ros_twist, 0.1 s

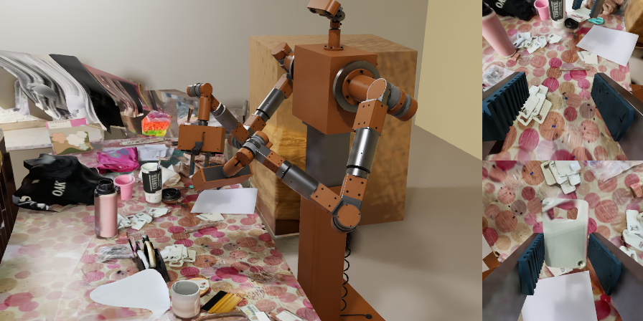R 472 -54 210, 21 32 -92, 80 -60 -3, 40. L 498 157 238, 12 -79 -60, -99 -13 -2, 57. Camera 945 1677 904, -32 -88 -34, -94 34 0

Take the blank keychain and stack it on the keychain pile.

right_twist: {linear: {x: -0.008, y: 0.139, z: 0.116}, angular: {x: 0.06, y: -0.07, z: 0.68}}
right_gripper: {position: 0.037}
left_twist: {linear: {x: -0.035, y: -0.148, z: 0.095}, angular: {x: 0.09, y: 0.10, z: -0.64}}
left_gripper: {position: 0.058}
